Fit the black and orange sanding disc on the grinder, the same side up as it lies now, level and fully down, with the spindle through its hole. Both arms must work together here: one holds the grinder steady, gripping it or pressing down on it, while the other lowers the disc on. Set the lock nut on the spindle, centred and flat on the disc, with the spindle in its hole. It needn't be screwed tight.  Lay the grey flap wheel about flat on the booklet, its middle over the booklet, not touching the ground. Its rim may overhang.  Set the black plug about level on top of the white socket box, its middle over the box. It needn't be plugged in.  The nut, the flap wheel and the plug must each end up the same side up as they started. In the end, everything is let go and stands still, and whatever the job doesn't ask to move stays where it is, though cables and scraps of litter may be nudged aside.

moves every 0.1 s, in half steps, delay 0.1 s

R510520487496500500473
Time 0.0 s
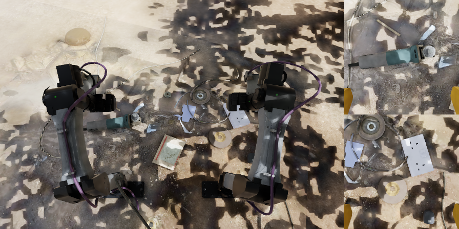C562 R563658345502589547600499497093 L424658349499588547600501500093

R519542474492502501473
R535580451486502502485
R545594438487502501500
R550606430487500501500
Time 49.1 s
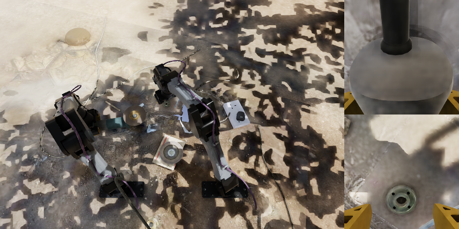C562 R485722393487597523587500550055 L398727356520598503485500599062

R502506490 L504504498
R498500496 L504504498
L504504498
L502504499
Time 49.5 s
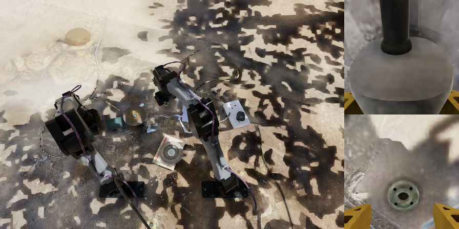C562 R484723391488597521586500550055 L398727356520598503485500599062

L502504499
L504504498
R504518500517502510500 L504504498
R505538502533502520500 L502504499
R501538508535500519500 L504504498
R482502543541500523500 L504504498
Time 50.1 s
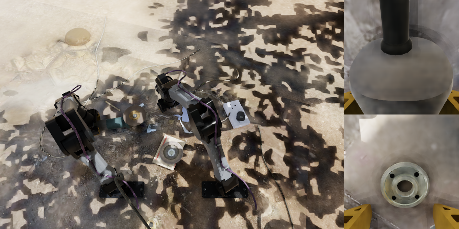C562 R488731385487596523586500550055 L398727356520598503485500599062

R481502546527500516500 L502504499
R487502534518502512500 L504504498
R495502522511502506500 L504504498
R498502516509502505500 L504504498
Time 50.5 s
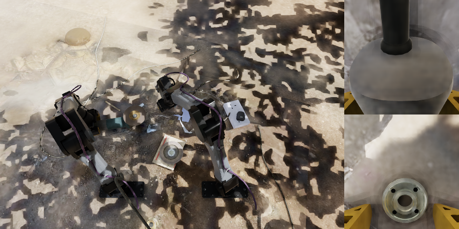C562 R486731389482593532586500550055 L398727356520598503485500599062

R498504514506500504500 L502504499
R499504513506500504500 L504504498
R500504509 L504504498
R501502506 L504504498
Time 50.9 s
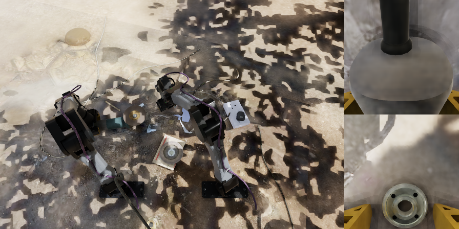C562 R485731391480592534586500550055 L398727356520598503485500599062

R501504502501500502472 L504504498
R502504499500500500472 L502504499
R503504497497500499485 L504504498
R505504496497500499486 L504504498
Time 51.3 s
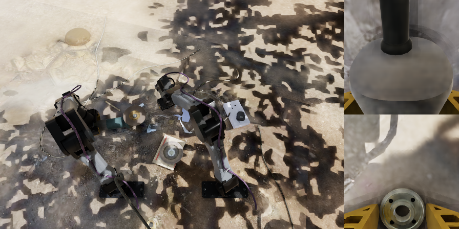C562 R484731391479591536586500550041 L398727356520598503485500599062

R504504494497500499486 L504504498
R505504496497500499486 L504504498
R505504496 L504504498
R505504496 L502504499
R505504496 L504504498
R505504496 L502504499
R505504496 L504504498
R505504496 L504504498
R505504496 L502504499
R505504496 L504504498
R505480496 L504504498
R505456496 L504504498
R505420496 L502504499
R504386498 L502504499
R498352505 L504504498
R492328512509500505490 L504504498
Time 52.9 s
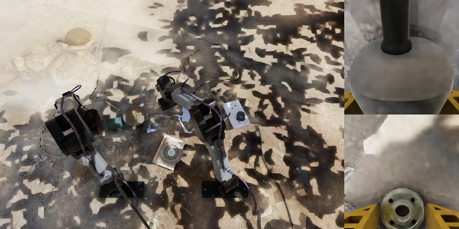C562 R486726390483594530587500550041 L398727356520598503485500599062

R493318510511500506490 L504504498
R496318502511500504490 L504504498
R498322490509498505490 L504504498
R494326483509498505490 L504504498
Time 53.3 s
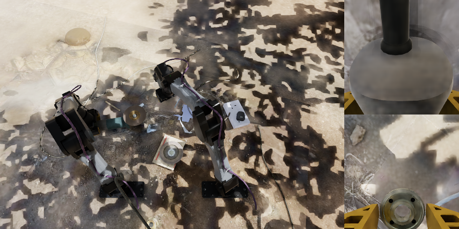C562 R484707393481593532587500550041 L398727356520598503485500599062

R468370438510488507490 L504504498
R442414399510478509490 L502504499
R413450359511468510490 L504504498
R383442357522462519490 L504504498
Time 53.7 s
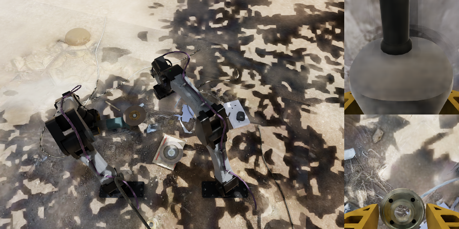C562 R481700379481594527582500557041 L398727356520598503485500599062

R374424381532464527490 L504504498
R377416402536468532490 L502504499
R388434436534476533490 L502504499
R399458460530482533490 L504504498
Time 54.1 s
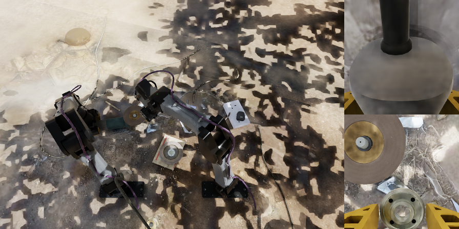C562 R465700356471592527568500574041 L398727356520598503485500599062

R419486501526490528490 L504504498
R432502528523496527490 L502504499
R440498542520500526490 L504504498
R443504543519500522490 L504504498
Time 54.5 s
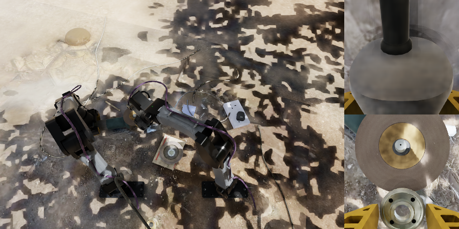C562 R458705354464588530564500577041 L398727356520598503485500599062

R454496534514500518490 L504504498
R463480525514500516490 L502504499
R469466523514500516490 L504504498
R471462519513500514490 L504504498
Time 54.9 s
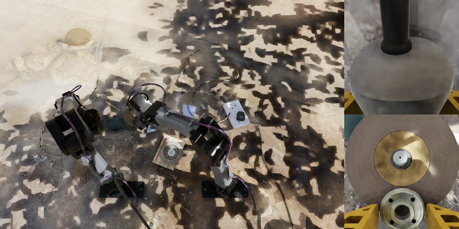C562 R455709356463587531564500577041 L398727356520598503485500599062

R473466519510500513490 L504504498
R474466516510500513490 L504504498
R476468515509500511490 L504504498
R480470513509500509490 L504504498
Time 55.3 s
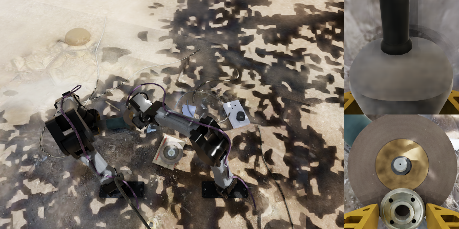C562 R454708357460586533564500577041 L398727356520598503485500599062

R484474509506500508490 L504504498
R490478507504500505490 L504504498
R493486503 L504504498
R497492499 L504504498
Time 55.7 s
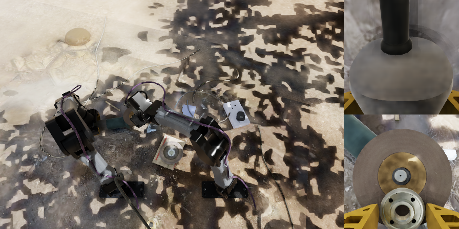C562 R452706359458584535564500577041 L398727356520598503485500599062

L504504498
R502502495 L504504498
R502502495 L502504499
R502502495 L502504499
R503502497 L504504498
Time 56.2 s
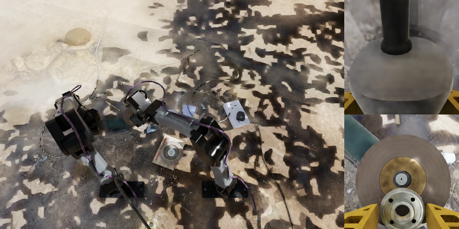C562 R452705359457583535564500577041 L398727356520598503485500599062

R504502498 L504504498
R504502498 L504504498
R504502498 L504504498
R504502498 L504504498
R504502498 L502504499
R504502498 L504504498
R504502498 L504504498
L504504498
R494504507 L504504498
R483504516 L504504498
R475506522 L502504499
R472514526 L504504498
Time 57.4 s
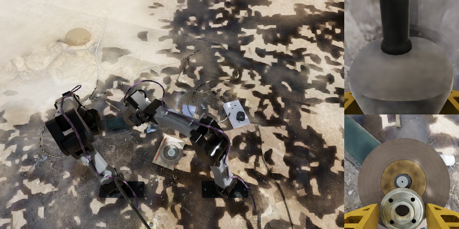C562 R449703361456582536564500577041 L398727356520598503485500599062

R485530515 L504504498
R496538506496500495490 L504504498
R501538502 L504504498
R501538502 L504504498
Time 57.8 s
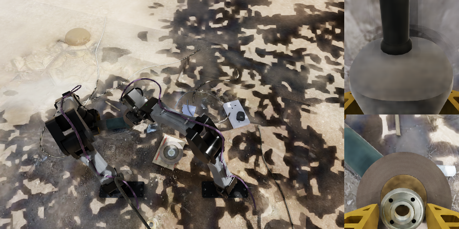C562 R447705362457583536564500577041 L398727356520598503485500599062

R501538502 L504504498
R501538502 L504504498
R499536503 L504504498
R499536503 L504504498
R499530503 L504504498
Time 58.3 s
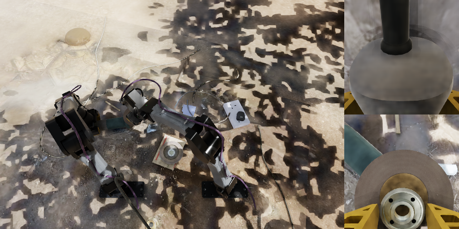C562 R448707362458583535564500577041 L398727356520598503485500599062

R499516503 L504504498
R494502507 L504504498
R493502508 L504504498
R490504511 L504504498
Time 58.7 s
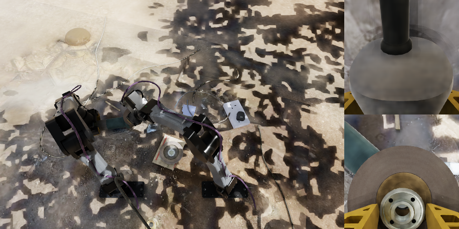C562 R447709363457583536564500577041 L398727356520598503485500599062

R488504512 L504504498
R493506508491500491490 L504504498
R499508503486500482490 L504504498
R501508502480500476490 L503504497
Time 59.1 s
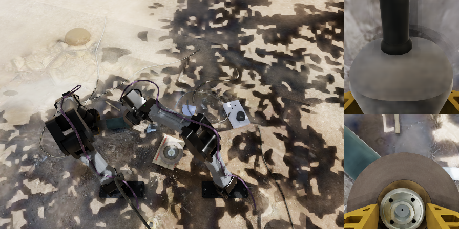C562 R446709364460585533564500577041 L398727356520598503485500599062

R503508501478500475490 L504504498
R504506498486500482490 L502504499
R504502498491500491490 L502504499
L504504498
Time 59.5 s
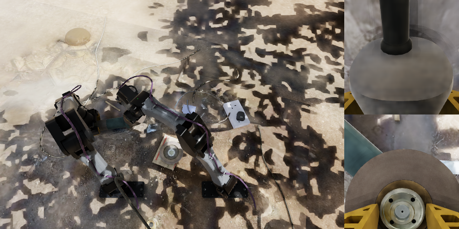C562 R446710364468591527564500577041 L398727356520598503485500599062

L504504498
L504504498
L504504498
L504504498
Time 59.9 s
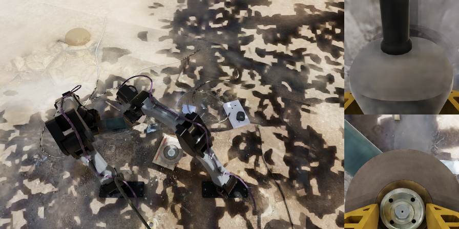C562 R446710364469591526564500577041 L398727356520598503485500599062

L504504498
L504504498
L504504498
L504504498
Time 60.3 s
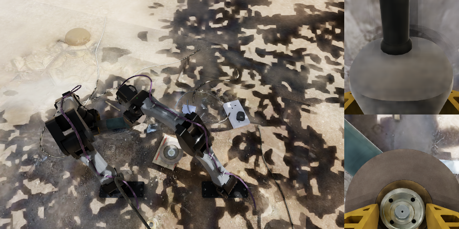C562 R446710364469592526564500577041 L398727356520598503485500599062

R501502497500500500514 L504504498497500499533
R501500497500500500514 L504504498497500499533
R502500499500500500511 L501502497499500498520
L497498497
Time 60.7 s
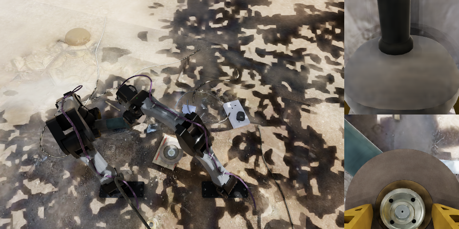C562 R446710364469592526564500577053 L399728356521598502485502599093

L497496497
L497496497
R501480497 L497496499
R502458499 L497496499
R509430491 L495476498
R519410485 L490456498
R542414466 L486428498
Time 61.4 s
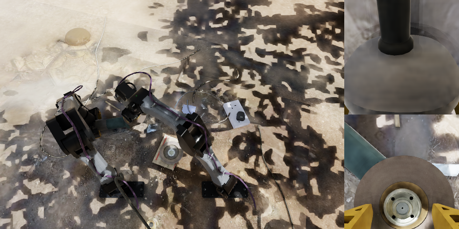C562 R445704364468591527564500577053 L398727356522598501484502599093

R558412452 L479404498
R559410452 L480392496
R554410454 L486388489
R539432469 L493400484
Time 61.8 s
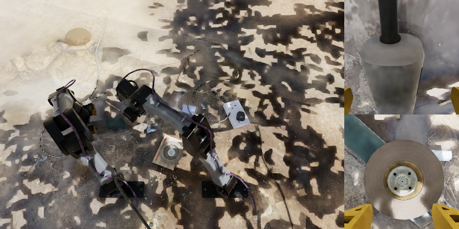C562 R451695359470592525564500577053 L394716358521598503483501599093

R527458477 L498412481
R519474485 L504436479
R518478486 L504452480
R516474486 L504462485
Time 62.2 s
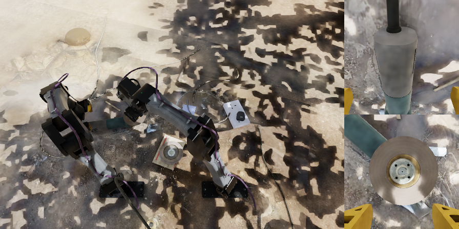C562 R452693358470592525564500577053 L393710357522597501483503599093

R516474486 L502464490
R514474487 L499464494504504505500
R509476491 L498464496504504505500
R505482496 L498466496504502505500
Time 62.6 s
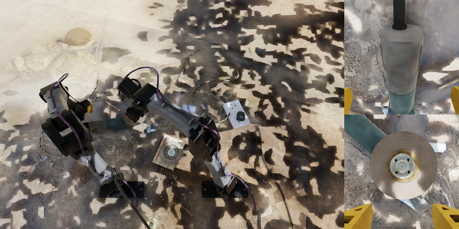C562 R454691357469592525564500577053 L394708356522597501484503599093

R502496499 L498478496
R500504500 L500492496
R498506501
R498506501 L497504499
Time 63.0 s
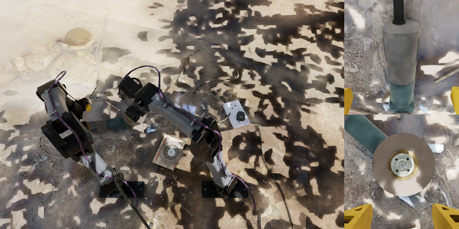C562 R454689356469592526564500577053 L394705356521598502485501599093

R499506503 L498504501
R499506503 L498504501
R498504501 L498504501
R498504501 L498504501
R498504501 L498504501
R499504503 L498504501
R498504501 L498504501
R498504501 L498504501
R498504501 L498504501
R499504503 L498504501
R499504503 L498504501
R498504501 L498504501
R498504501 L498504501
L498504501
L498504501
L498504501
L498504501
L499504503
L499504503
L499504503
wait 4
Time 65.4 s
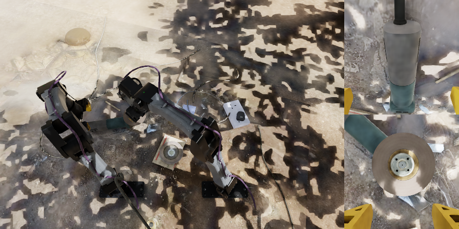C562 R454690357469592526564500577053 L394705356522598502485501599093

done
